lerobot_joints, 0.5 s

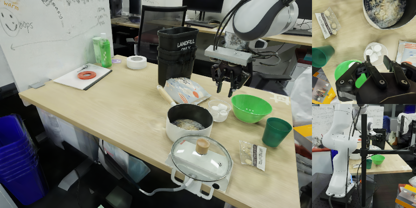R joints -12 20 4 -122 -2 140 75, 566 -75 135, -2 0 -100, 99 15 -2, 42. Camera 255 516 465, 65 -53 -54, -62 -79 4
{"j1.pos": -11.6, "j2.pos": 19.7, "j3.pos": 4.2, "j4.pos": -121.6, "j5.pos": -2.4, "j6.pos": 140.0, "j7.pos": 75.0, "grip.pos": 48}

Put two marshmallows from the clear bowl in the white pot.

{"j1.pos": -11.5, "j2.pos": 22.0, "j3.pos": 3.2, "j4.pos": -120.0, "j5.pos": -2.0, "j6.pos": 141.8, "j7.pos": 82.0, "grip.pos": 49}
